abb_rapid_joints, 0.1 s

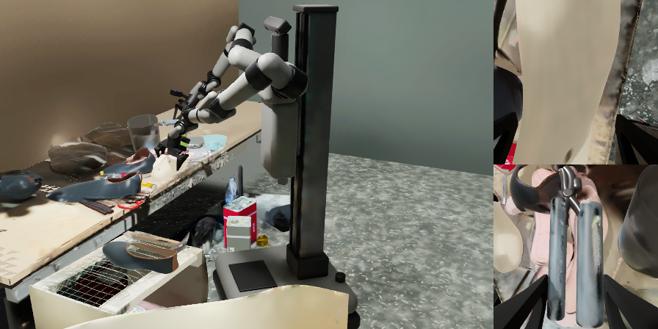R joints -25 109 -66 -87 76 -23 -40, 328 -564 169, 65 24 -73, 34 -94 0, 47. L joints -30 -43 -90 -36 -33 38 -53, 398 -328 46, 20 -17 -97, -75 61 -26, 85. Torso joints 419. Base. Camera 592 1743 796, -23 -91 -34, -97 25 0
T_ROB_R: MoveAbsJ [-24.7,108.9,-65.8,-87.0,75.5,-23.1,-39.9], vmax, fine, tool0;
T_ROB_R: g_MoveTo 47.2;
T_ROB_L: MoveAbsJ [-30.1,-43.1,-90.4,-35.6,-33.1,38.5,-52.9], vmax, fine, tool0;
T_ROB_L: g_MoveTo 85.5;
Set_torso [418.6];
Set_base [0.0,0.0,0.0];

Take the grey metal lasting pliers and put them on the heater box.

T_ROB_R: g_MoveTo 3.5;
T_ROB_L: MoveAbsJ [-36.2,-39.0,-90.4,-45.8,-29.0,43.2,-54.9], vmax, fine, tool0;
T_ROB_L: g_MoveTo 86.4;
Set_base [0.0,-0.1,0.0];
